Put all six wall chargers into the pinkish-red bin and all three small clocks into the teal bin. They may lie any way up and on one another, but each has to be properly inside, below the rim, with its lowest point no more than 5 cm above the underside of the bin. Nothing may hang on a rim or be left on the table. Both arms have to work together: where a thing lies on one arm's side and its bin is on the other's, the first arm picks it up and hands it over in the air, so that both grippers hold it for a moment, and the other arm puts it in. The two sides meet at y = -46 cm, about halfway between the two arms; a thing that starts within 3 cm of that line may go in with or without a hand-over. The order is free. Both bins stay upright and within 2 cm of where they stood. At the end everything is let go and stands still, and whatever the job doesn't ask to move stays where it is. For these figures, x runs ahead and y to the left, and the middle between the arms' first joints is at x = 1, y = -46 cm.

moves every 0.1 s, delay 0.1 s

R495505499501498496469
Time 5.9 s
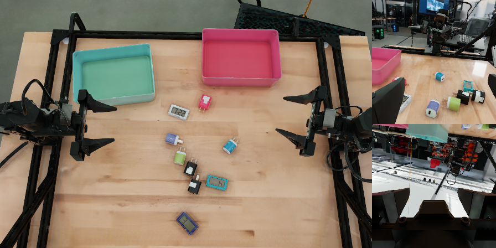C572 R565678315404503526474515404080 L459677308600503503504488401080

R490508497501496493469
R483516494503490483481
R477522493505485475500
R476522492506479471500
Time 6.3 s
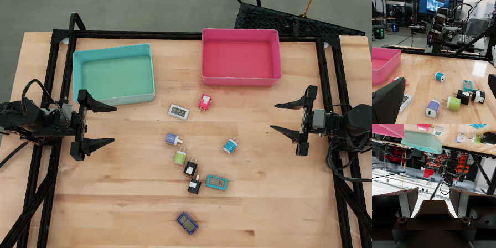C572 R559684314404525516490522403049 L459677308600503503504488401080

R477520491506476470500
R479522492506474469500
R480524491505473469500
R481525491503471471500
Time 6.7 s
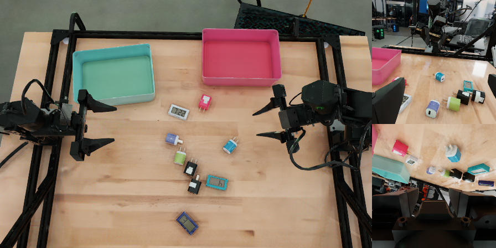C572 R550694311424564488534523409049 L459677308600503503504488401080

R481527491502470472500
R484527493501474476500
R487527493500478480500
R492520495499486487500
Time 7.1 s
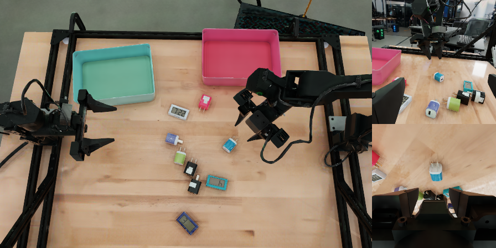C572 R543705308459585466569505428049 L459677308600503503504488401080

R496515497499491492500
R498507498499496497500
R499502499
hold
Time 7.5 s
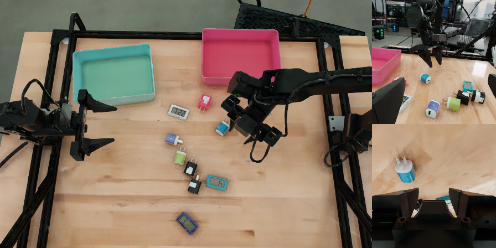C572 R543709307468587462575499434049 L459677308600503503504488401080

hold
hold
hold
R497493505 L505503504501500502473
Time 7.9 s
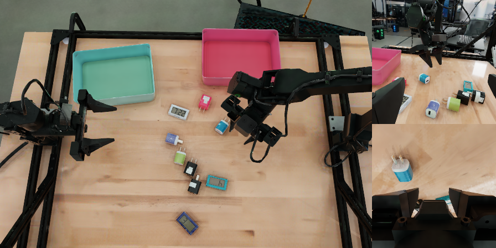C572 R543709307468587462575499434049 L459677308600503503504488401080

R495486511501499501500 L510507508501501505473
R487490528501497501500 L522515516503504513483
R482498542501494500500 L530520523506506520500
R479524528500495500500 L534520526508509524500
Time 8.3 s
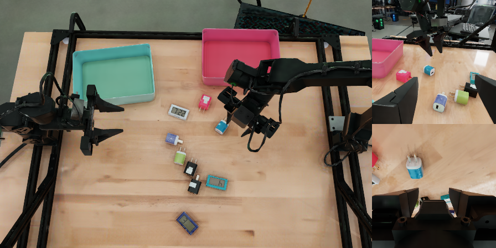C572 R538706317469587461578500437049 L467682314598519500501493400053

R480547506500495500500 L534520526509511527500
R486542494 L534523525509513530500
R492523495 L532526525509513532500
R497508497500500500460 L532529524507514531500
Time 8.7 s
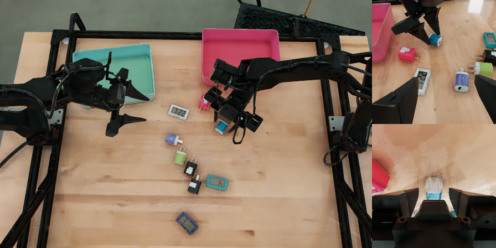C572 R533720318471587460581499441049 L480692324580559491486504401053

R499504499500500500460 L532530524506514530500
R500501500500500500464 L527531520505512525500
R500500500500500500472 L523530516504510519500
R501493500500500500472 L514525509502506512500
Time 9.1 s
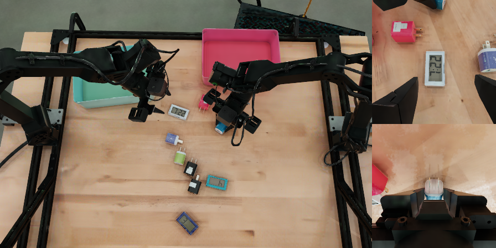C572 R532721318471587460580499441028 L490702331555582485469503405053

R501486500500500500472 L508516504500504506500
R500468510502508498490 L502508501500502503500
R500455518503516495490 L501504500
R498455536503528493490
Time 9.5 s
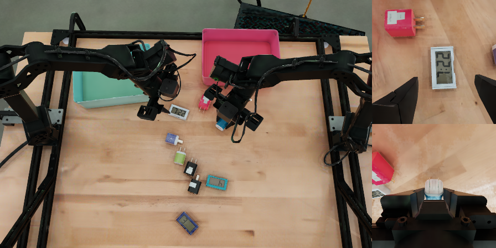C572 R532710321470589465574498432028 L494708333547587483465501406053

R499464548503535492490
R498476557504540494490
R498484557504541495490
R498491558503542498490
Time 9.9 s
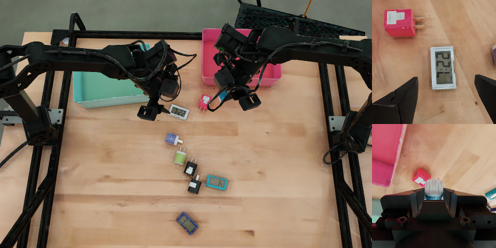C572 R532699342466593487530498405028 L494708333547587483465501406053

R498496560503543500490
R497501560503543504490
R497503560503542506490
R498513559503539508490
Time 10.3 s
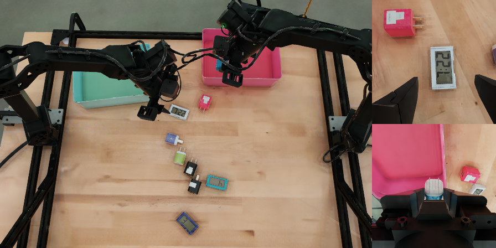C572 R531699366463592514470503404028 L494708333547587483465501406053

R497522558502537509490
R496538544502528508490
R495549530501519506490
R497540514501508503490
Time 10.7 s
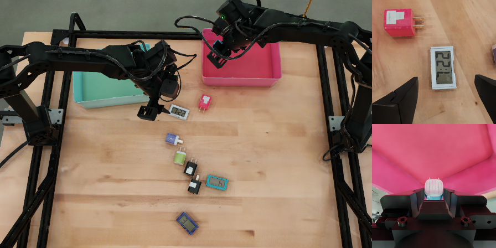C572 R530714384464587532435501424028 L494708333547587483465501406053

R499524505
R499508502
R499502501
hold
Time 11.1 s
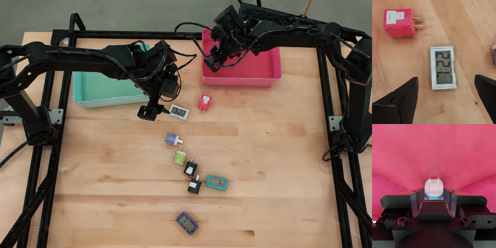C572 R530720385464587533433500426028 L494708333547587483465501406053

hold
R500500500500500500518 L503506499
R500500500500500500518 L505513498
R500500500500500500515 L510524496
L514531495500499500500
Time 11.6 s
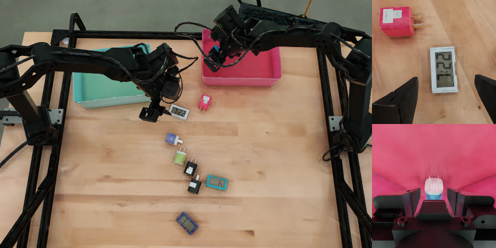C572 R530720385464587533433500426044 L496713332547587483464501407053

L512525495
L508515498
L504506499500500500460
L502503500500500500460
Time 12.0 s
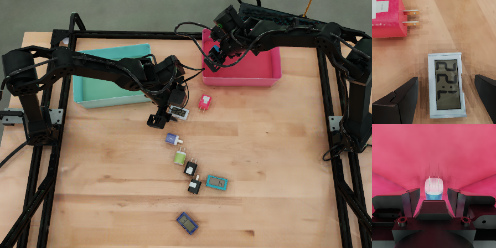C572 R530720385464587533433501426044 L499721331547587484465501406041

L501500500500500500460
L501500500500500500468
R501493498 L500491500500500500468
R502485497 L498483501500500500468
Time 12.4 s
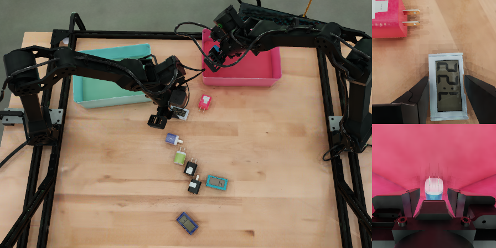C572 R530719385464587533433501426044 L499720331546587484465501406033

R504467490497507499500 L489464505500498501490
R505454484494514499500 L481450508500495503490
R497458470491527499507 L463448516500492505490
R489471459489535498507 L449454522501491506490
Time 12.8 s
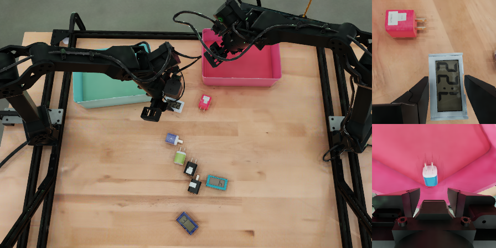C572 R531706380470589534424498435046 L493706333545588486469500405033

R485484453489541497505 L441468530501489506490
R484491453491542497500 L439478534501489507490
R483494453494542497500 L449505542501489506490
R481494451496541497500 L461527546502490506490
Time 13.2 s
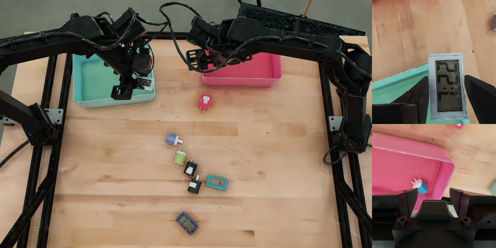C572 R523698360496594534400498494052 L468695349537593494486499401033

R486507462498534498500 L480551534502492504490
R490522472499528498500 L495563519501494503490
R494525487500517498500 L501549507
R499518496500509498500 L501528503
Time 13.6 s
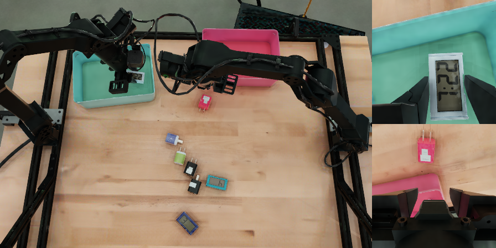C572 R519704347512594532406501533052 L464716359534594499495501400032

R501508501500503500500 L501510501
R500503501 L500504500
hold
hold
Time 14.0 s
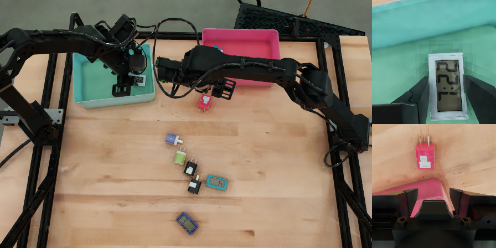C572 R519706348513594532406501535052 L464718358534594499495501400032

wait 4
R500496494 L500500500500500500518
R499491487 L501501500500501500518
R500503475 L501501500500500500515
R501516467
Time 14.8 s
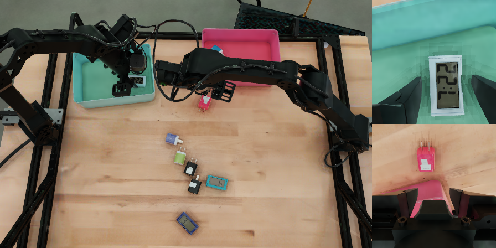C572 R519704343513594532406501535052 L464719358534594499494501400048

R501534480 L499491499
R503545498 L497483499
R503535508 L497462494501499495500
R502521506 L496447489501498490500
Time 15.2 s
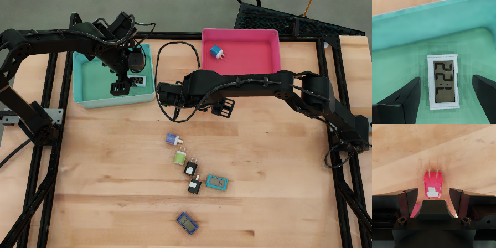C572 R519717339513594532406500535052 L463713358534594499495501400048

R501508502500500499460 L501448468501496481500
R502503501500500499460 L506457450501495475500
R501500500500500500461 L509468438500494472500
R500500499500500500469 L510471436500494472500
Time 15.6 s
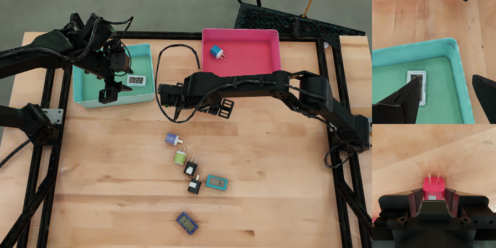C572 R520721339513594532406501535032 L464694343559581503501503400048

R501492500500500500469 L509477443499495477500
R500483501500500500469 L508480452499496482500
R503464504500501500490 L505486469500498489500
R506448507500502500490 L503492480500498494500
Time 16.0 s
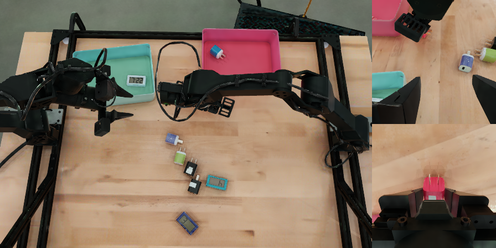C572 R519714340513594532407501536032 L468685321580559507509500400048

R516447525501504500490 L501497492
R525455540500505499490 L501498498
R532472554500506499490
R534485559501506500490
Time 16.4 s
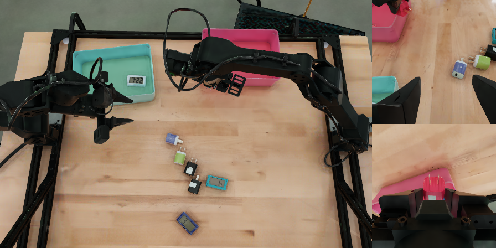C572 R526697351515594531409501541032 L468684319581557508510501400048

R536498562500506500490
R535503563500506500490
R532516558501505500490
R529530552500504500490
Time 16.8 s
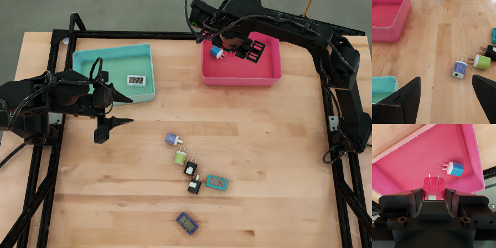C572 R541696376518594530413501549032 L468684319582557508509501400048

R519549535500504500490
R510560519
R502548505
R501528503
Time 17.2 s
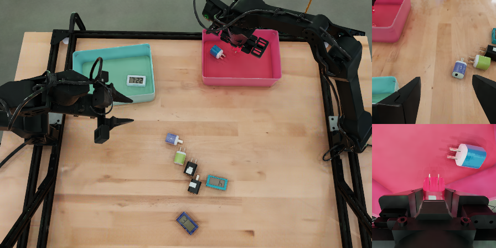C572 R548717388519594529415501553032 L468684319582557508509501400048

R500510501
R500504500
hold
hold
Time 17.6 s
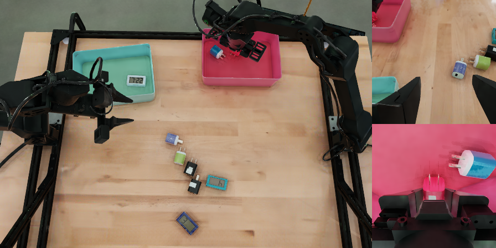C572 R548719388519594529415501553032 L468684319582557508509501400048

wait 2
R501500500500500499517
R500500500500500500517
R500501499500500500515
hold
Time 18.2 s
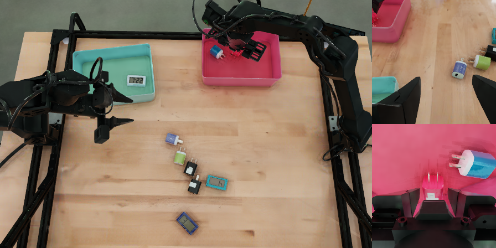C572 R548719388519594529415501553046 L468684319582557508509501400048

R499492498
R499484497
R495469485497493499500
R492459474493485498500
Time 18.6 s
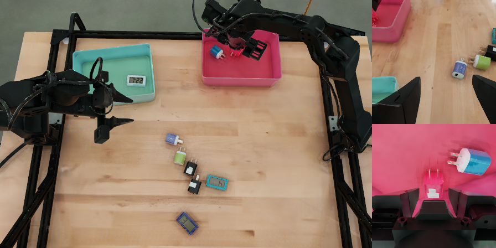C572 R547713386519594529414502551047 L468684319582557508509501400048

R485463457489471497500
R484474447486462497500
R482487442484455498500
R483494443484453499500
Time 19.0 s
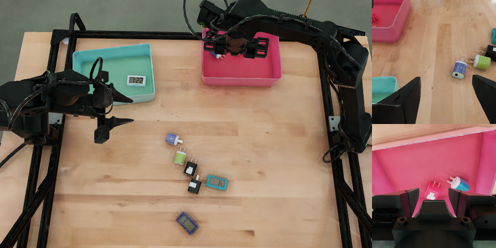C572 R541701366511598517401510503047 L468684319582557508509501400048

R484498446486451501500
R484499447487450503500
R485500448488450506500
R485500449488450508500
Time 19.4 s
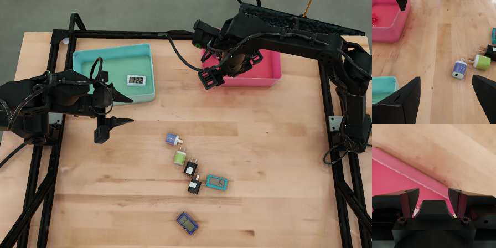C572 R534701345501600500422501437047 L468684319582557508509501400048

R485499450490449511500
R485499451491449513500
R485499450493450515500
R485499450494450517500
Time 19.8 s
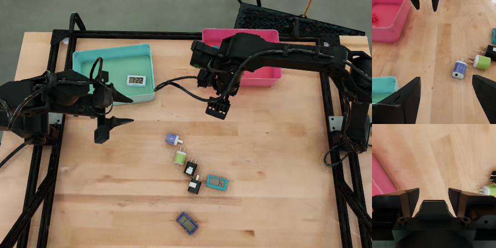C572 R528700326489598482483480404047 L468684319582557508509501400048

R485499449496451520500
R485498449497452522500
R484498447499455523500
R484498446500456525500
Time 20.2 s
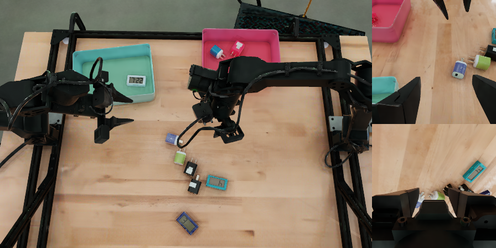C572 R521700305479592466552481417047 L468684319582557508509501400048

R484503444500459526500
R483505442501462526500
R484512450502470522500
R486518459502477518500
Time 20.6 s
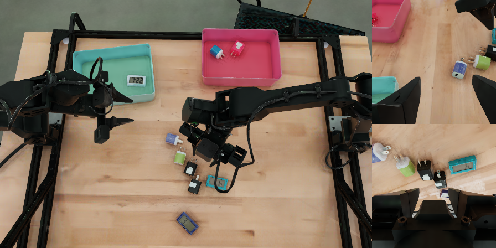C572 R514702283470583452589507456047 L468684319582557508509501400048

R492519477501486511500
R496515488500492506500
R498508497500497503500
R499504499
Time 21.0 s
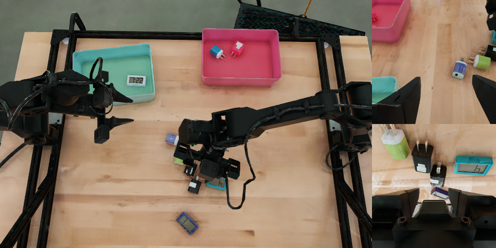C572 R512708277468580449593517468047 L468684319582557508509501400048

R500501501
hold
hold
R500505497501500495500
R499511495502500491500
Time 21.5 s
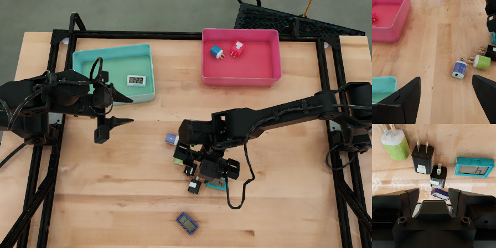C572 R511709277469580449594516469047 L468684319582557508509501400048

R497522490503500486500
R496530486505500483500
R497526488503501489500
R498517491501501497500
